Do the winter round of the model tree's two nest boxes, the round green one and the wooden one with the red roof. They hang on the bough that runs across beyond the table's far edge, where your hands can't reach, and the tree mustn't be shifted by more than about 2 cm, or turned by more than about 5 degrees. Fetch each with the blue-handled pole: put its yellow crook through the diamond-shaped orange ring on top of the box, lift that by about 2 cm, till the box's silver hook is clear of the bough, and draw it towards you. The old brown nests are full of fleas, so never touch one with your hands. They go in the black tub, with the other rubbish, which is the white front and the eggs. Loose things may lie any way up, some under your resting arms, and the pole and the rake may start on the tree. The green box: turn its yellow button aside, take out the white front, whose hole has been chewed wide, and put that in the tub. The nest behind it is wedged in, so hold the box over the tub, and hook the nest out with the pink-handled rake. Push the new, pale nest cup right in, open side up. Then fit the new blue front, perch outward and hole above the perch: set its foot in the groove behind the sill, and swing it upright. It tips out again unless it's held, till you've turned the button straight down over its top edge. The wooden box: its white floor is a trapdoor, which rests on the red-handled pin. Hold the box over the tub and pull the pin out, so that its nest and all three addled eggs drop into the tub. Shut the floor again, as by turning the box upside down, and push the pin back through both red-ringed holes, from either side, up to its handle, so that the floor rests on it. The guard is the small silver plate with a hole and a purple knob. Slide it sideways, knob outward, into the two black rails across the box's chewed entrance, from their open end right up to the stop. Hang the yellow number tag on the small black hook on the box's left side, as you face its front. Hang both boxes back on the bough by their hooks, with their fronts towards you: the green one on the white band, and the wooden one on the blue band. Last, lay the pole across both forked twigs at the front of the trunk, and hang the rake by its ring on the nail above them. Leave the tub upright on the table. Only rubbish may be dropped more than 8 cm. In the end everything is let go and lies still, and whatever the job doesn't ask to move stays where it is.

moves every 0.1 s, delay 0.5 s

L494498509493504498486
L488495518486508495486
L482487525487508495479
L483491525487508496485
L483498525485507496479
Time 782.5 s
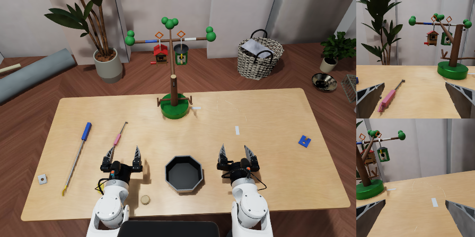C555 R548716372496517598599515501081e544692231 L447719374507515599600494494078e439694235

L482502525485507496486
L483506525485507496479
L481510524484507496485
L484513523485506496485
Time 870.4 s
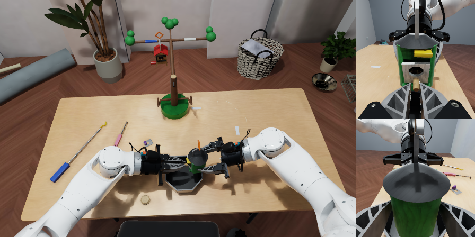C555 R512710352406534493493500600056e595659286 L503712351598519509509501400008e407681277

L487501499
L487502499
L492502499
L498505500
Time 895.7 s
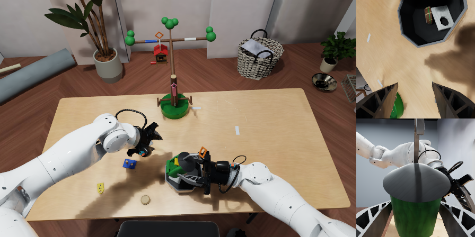C555 R496694341404474506506502600056e590671276 L476717370552582524438556445045e392649295

L488511474483496493506
L488510475483497493505
L487511475483497494500
L488512474482497495500
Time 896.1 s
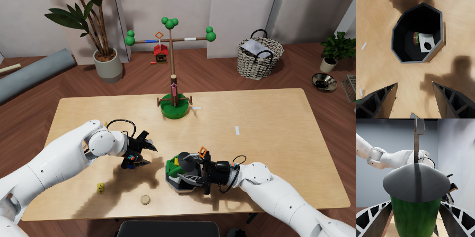C555 R496694341404474506506502600056e590671276 L471721359562578508449548429046e388649291

L488512473482497495500
L489511476483497496500
L490510480486498497500
L494507484489499498500e502509497
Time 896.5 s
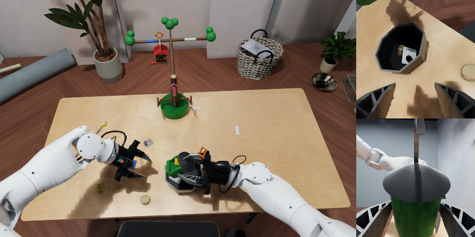C555 R496694341404474506506502600056e590671276 L468725349568573494455535418052e387650288

L498504491494499499500e502507497
L499502494495499498500
L498502493494499498500
L498504493494499498500
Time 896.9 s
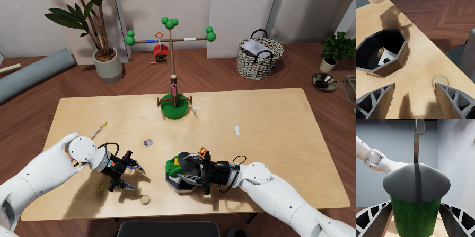C555 R496694341404474506506502600056e590671276 L463729339573565479460516410052e387652287

L498503493495500499500
L498503493496500499500
L499502494496499499500
L499503493495500499500
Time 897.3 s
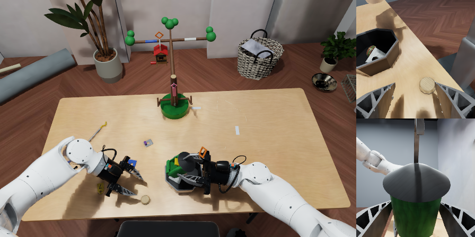C555 R496694341404474506506502600056e590671276 L461730335574562474461508408052e387654286

L499502495496500499500
L500501498
hold
hold
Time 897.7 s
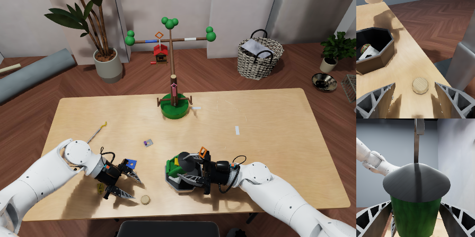C555 R496694341404474506506502600056e590671276 L460732331575559470462502408052e388655286

hold
L505507499
L508513498
L506512497
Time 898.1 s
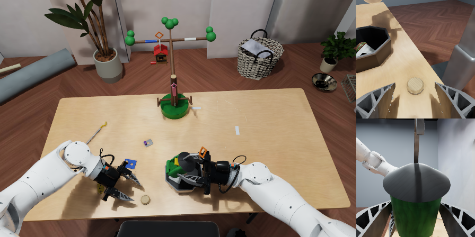C555 R496694341404474506506502600056e590671276 L460732331576557469462500408052e388655286

L504510498
L504509499
L504508499
L503507499
L503507499
L502506499
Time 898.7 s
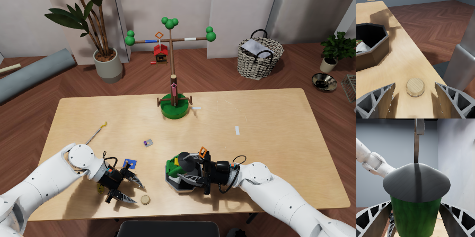C555 R496694341404474506506502600056e590671276 L462736330576557469462500408052e390657287

L502505499
L502504499
L501503499500500500460
L500501500500500500460
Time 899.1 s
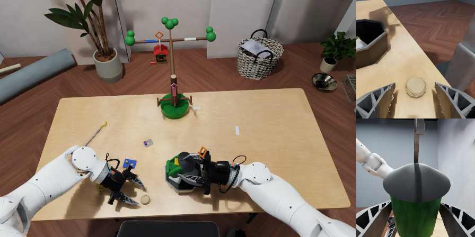C555 R496694341404474506506502600056e590671276 L464739329576557468462500408052e391659287

L500501500500500500462
L500500501500500500468
L500500500500500500468
L500500500500500500468
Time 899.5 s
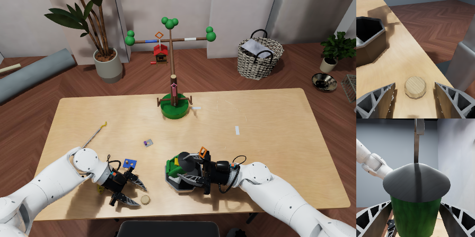C555 R496694341404474506506502600056e590671276 L464741329576557468462500408038e392659287

hold
hold
hold
hold
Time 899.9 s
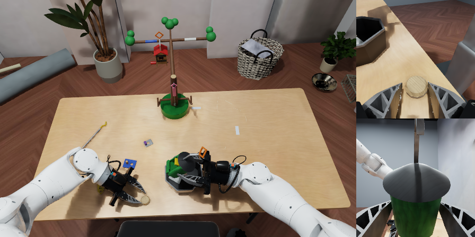C555 R496694341404474506506502600056e590671276 L464740329576557468462499408033e390658286

L500485500
L500471500
L500464505507500500490
L502465507512500499490
L503467506516500499490
L503469507519500499490
L503470507520501499490
L503471506520501499490
L502473506519501500490
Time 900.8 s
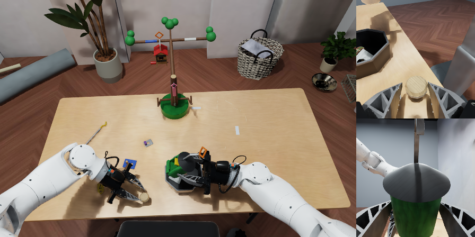C555 R496694341404474506506502600056e590671276 L465728330576560475462510408033e385652282

L501475506519502500490
L501477507519502501490
L500479508519502502490
L500480508519503502490
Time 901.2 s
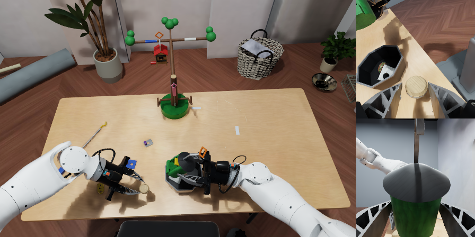C555 R496694341404474506506502600056e590671276 L466717333577563491462533414033e379645276

L500481508519503503490
L500482507518504503490
L500483507518505503490
L500484507518505504490
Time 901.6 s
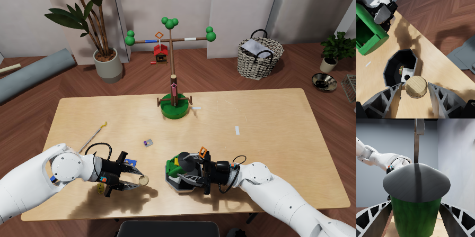C555 R496694341404474506506502600056e590671276 L466708337576565508460556428033e376639270

L500484506518505504490
L500484506518506504490
L500486506517506504490
L502486505517507504490
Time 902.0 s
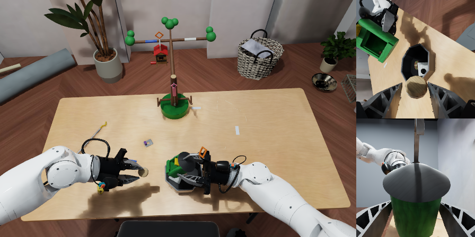C555 R496694341404474506506502600056e590671276 L466701341574563522453572449033e374635265

L502487504516508504490
L503488503516508504490
L503489504517508504490
L504490503516509503490
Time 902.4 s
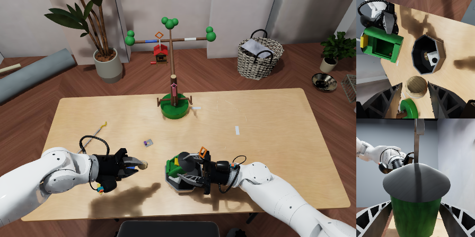C555 R496694341404474506506502600056e590671276 L466694344573560533445580477033e373632262

L504491502515509503490
L504492501515509503490
L504493500516510503490
L505494499515510502490
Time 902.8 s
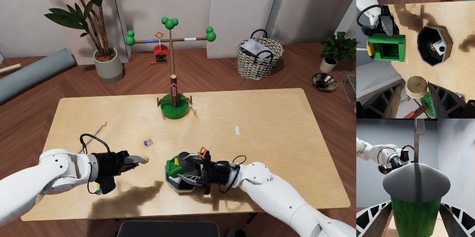C555 R496694341404474506506502600056e590671276 L468690346574555538440580502033e373631261

L506495500515510501490
L508496499515511501490
L508497498514511501490
L508497498514511500490
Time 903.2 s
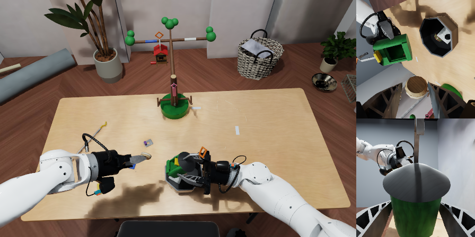C555 R496694341404474506506502600056e590671276 L470686346578549539439573530033e373631261

L508497498515511499490
L508498497515511498490
L508499497514512498490
L507500497514512497490
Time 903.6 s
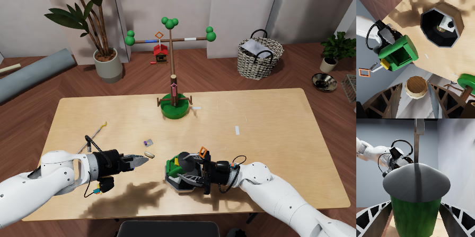C555 R496694341404474506506502600056e590671276 L474684346585540535447561559033e373633263

L507500497514511496490e505518507
L507503497514510496490e506520507
L506502499514510495490
L505504499514510495490
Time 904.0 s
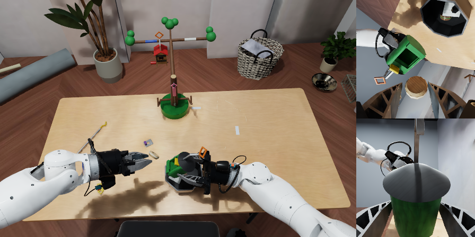C555 R496694341404474506506502600056e590671276 L478682344592529527461546580033e374637266

L505506500514509494490
L504508500512508493490
L503509500511507494490
L502508501509506496490
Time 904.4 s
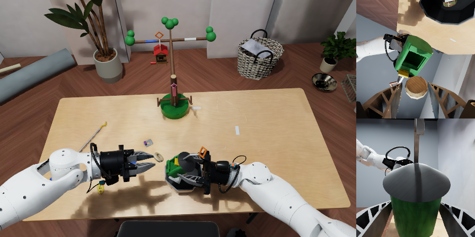C555 R496694341404474506506502600056e590671276 L481682342597518517479529593033e377644270

L502507501508506496490
L502506501509506495490
L502506501509506495490
L501503502505503497490
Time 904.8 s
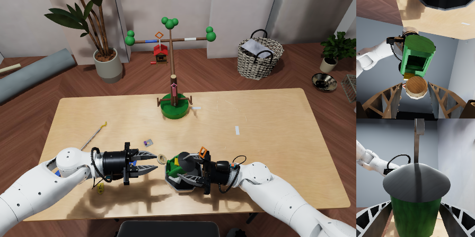C555 R496694341404474506506502600056e590671276 L483685342599507508492514599033e381651274

L500501503
hold
hold
hold
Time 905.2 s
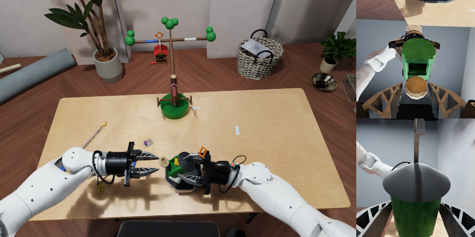C555 R496694341404474506506502600056e590671276 L484687341600499498502501600033e385656278

hold
hold
L502502501
L505505501
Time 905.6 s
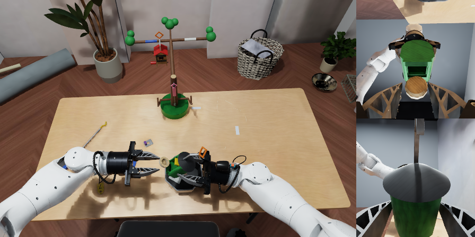C555 R496694341404474506506502600056e590671276 L484688341600498498502500600033e386658279

L506507501499501500490
L506508501
L506508500
L506507500
L505507500
L505507499
L503505499499500501514
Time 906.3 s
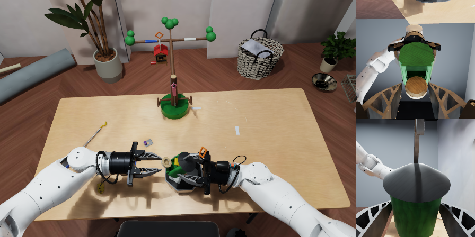C555 R496694341404474506506502600056e590671276 L486690342600498497503501600033e388660281

L501503499499500501511
L500502500500500500509
hold
hold
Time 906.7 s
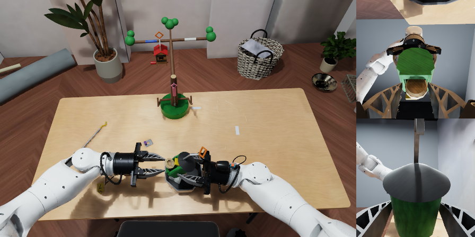C555 R496694341404474506506502600056e590671276 L488692342600498497503501600033e389661281

hold
hold
hold
L493495499
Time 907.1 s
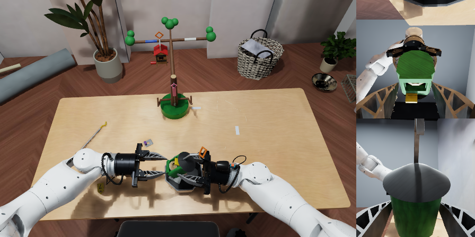C555 R496694341404474506506502600056e590671276 L489693342600498497503501600043e389661281

L486489500
L489491501
L496495502
L500498501
L499498502
L499498501
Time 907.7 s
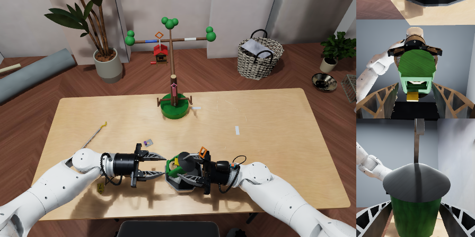C555 R496694341404474506506502600056e590671276 L486691341600498497503502600043e388660281

L499498501
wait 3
L500499501500500507493
L500499501500500514493
L500497499501501517489
L501498498501501517492
L500497499501501516489
L500498499501501516492
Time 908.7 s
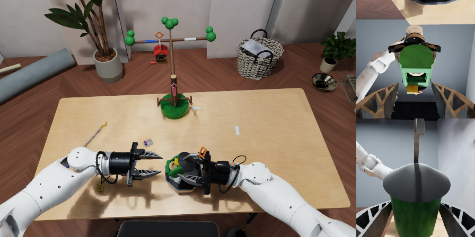C555 R496694341404474506506502600056e590671276 L485690342600503497503502600040e386658280

L500498499501501516489
L501498499501501516492
L500498500501501517490
L500497499501501517493
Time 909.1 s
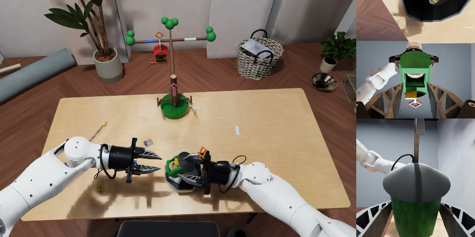C555 R496694341404474506506502600056e590671276 L485690342596528497503502600026e383651280

L501497499501501516489
L502497499501501515492
L507501499501501509500
L510504499
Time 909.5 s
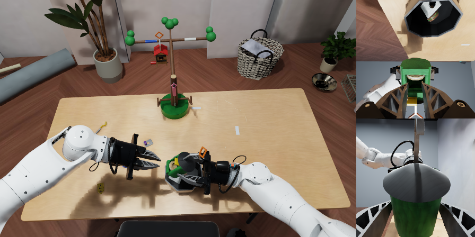C555 R496694341404474506506502600056e590671276 L484690342584553497503502600010e382646282

L510509498
L510509498
L510509498
L509508498
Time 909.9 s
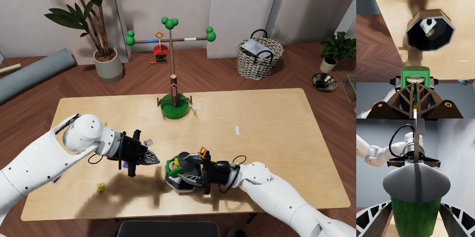C555 R496694341404474506506502600056e590671276 L485689342574567497503500600000e383644285

L508508499
L508508499
L508508498
L508508498
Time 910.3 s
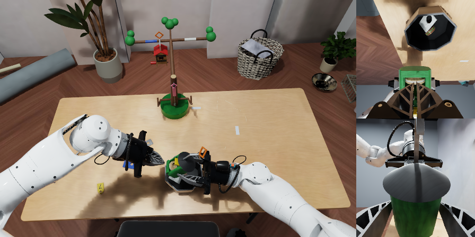C555 R496694341404474506506502600056e590671276 L489692342574567497504500600000e385645287

L505505498
L502503499
L496499499
L491495499
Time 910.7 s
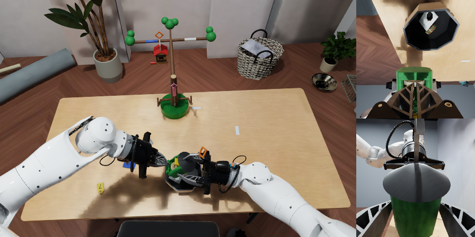C555 R496694341404474506506502600056e590671276 L492694342574567497504500600000e386646289

L488492500
L488490501
L486492501
L486494501
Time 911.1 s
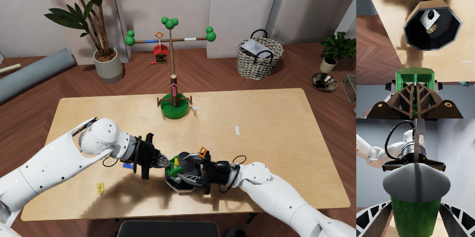C555 R496694341404474506506502600056e590671276 L492694342574567497504501600000e386646288

L488496500
L494498500
L495499501
L494498500
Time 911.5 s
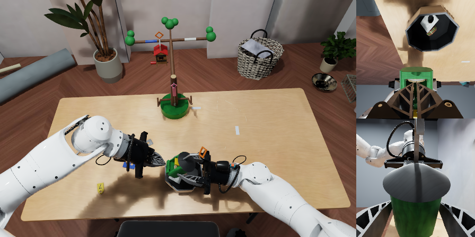C555 R496694341404474506506502600056e590671276 L487691342574567497504501600000e384645287

L492498501
L492498501
L492498501
L494498501
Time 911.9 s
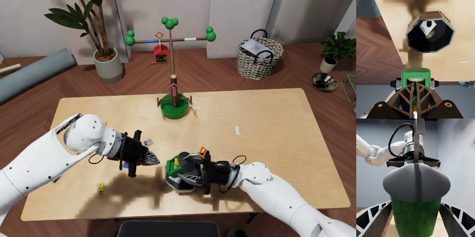C555 R496694341404474506506502600056e590671276 L483690342574567497504501600000e382643284

L497499500
hold
hold
hold
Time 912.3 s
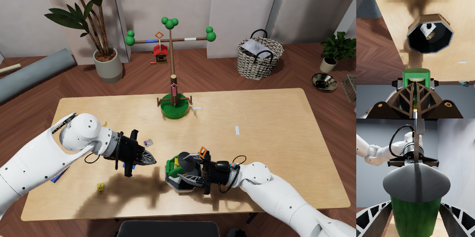C555 R496694341404474506506502600056e590671276 L480689342574567497504501600000e381642283

hold
R500500500501499499490 L500500500486487500500
L500501500472475501500
R501500500500499498490 L499502499469472501500
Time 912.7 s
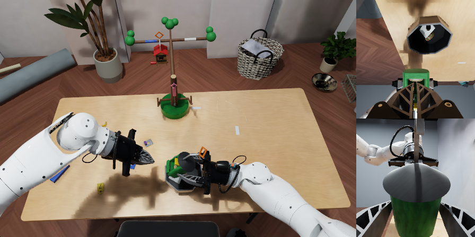C555 R496694341404474506505501600056e590671276 L480689342574567497500505600000e381642283

R501501500500499497490 L500501499469472501500
R500499500501499497490 L500502499469472501500
R499499500501499497490 L502502499469472501500
R499499499501499497490 L501502498468472501500
L497503498463469502500e496476505
L496504497458465502500e497477505
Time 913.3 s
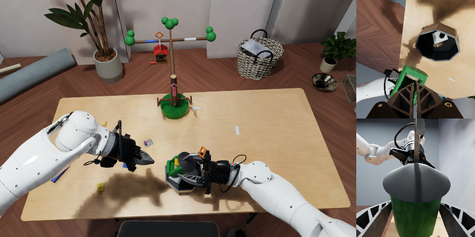C555 R496695342403477505505501600056e591671276 L479689342574567497464543583000e381642282

L495505496454461503500e498479505
L495506494450459504500e499483505
L494507491447459504500e500488504
L486516495460467510514e502492506
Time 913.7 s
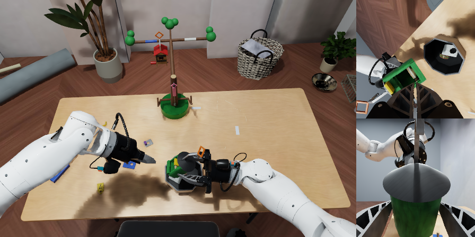C555 R496694341402480504504500600056e592670277 L481688343575566498443567547000e381641282

L479525501475479516507
L480525509493491516506
L480524514498493516500
L480524513498493516507
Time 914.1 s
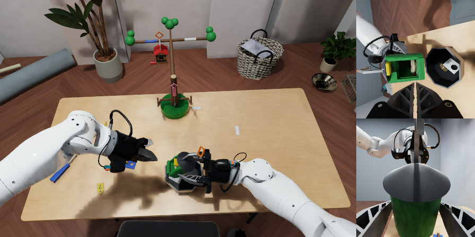C555 R496694341402480503504500600056e592669277 L481688345575566500435575487000e381636284

L481524513498493516505
L481525513498493516507
L481524513499492515505
L480524513499492515507
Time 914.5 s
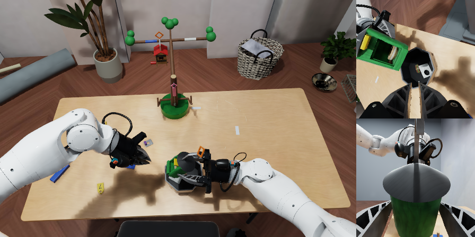C555 R496694341402480503503500600056e592669277 L471698347557582500427551455009e382635288

L480525513499492516505
L481525513500492516507
L481525513500492516505
L482523512500492514500
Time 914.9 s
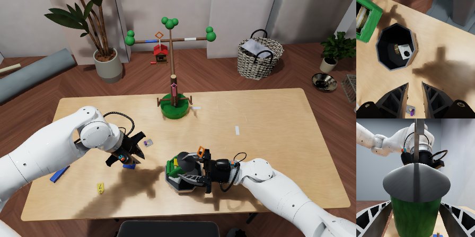C555 R496694341402480503503500600056e592669277 L463708353536593505423533445018e386636293

L485519510501494512500
L487516507501495510500
L494510502500498505500
L495509502499498504500
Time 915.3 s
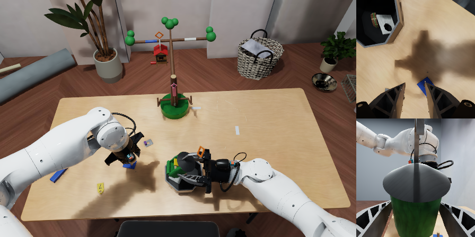C555 R496694341402480503503500600056e592669277 L453719360510599509426513434026e392637300

L493509504500497505500
L494509503500498505500
L495508501500499505500
L496507501500498504500
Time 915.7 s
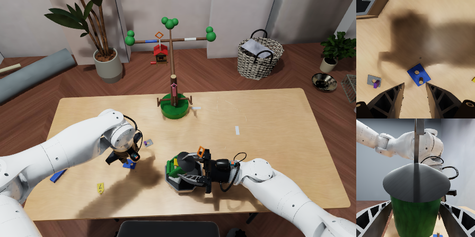C555 R496694341402480503503500600056e592669277 L449724363499599510429507430027e396639303

L496507501500498504500e506495507
L495507502500499504500e507493507
L496505504500499504500
L498503502
